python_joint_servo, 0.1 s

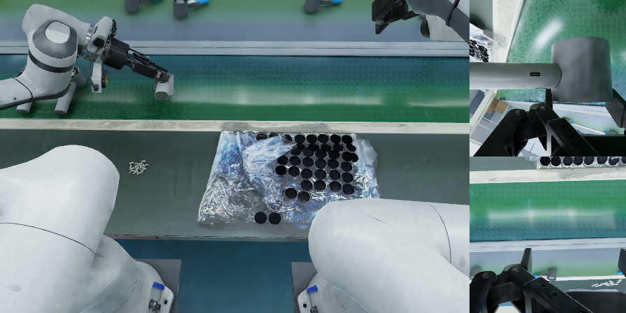R joints -4 -62 -8 -160 -2 126 -8, 347 -274 396, 47 2 -88, 2 100 3, 88. L joints -99 -81 109 -110 24 125 60, 582 213 87, 4 -84 -54, 84 32 -44, 58. Camera -123 -9 717, 56 2 -83, 2 -100 -1
right.servo_j([-0.067, -1.089, -0.133, -2.801, -0.043, 2.197, -0.136])
right.gripper.move(0.088)
left.servo_j([-1.723, -1.420, 1.896, -1.920, 0.420, 2.174, 1.055])
left.gripper.move(0.058)

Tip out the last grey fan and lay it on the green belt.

left.servo_j([-1.692, -1.504, 1.872, -1.927, 0.452, 2.277, 1.313])
left.gripper.move(0.018)
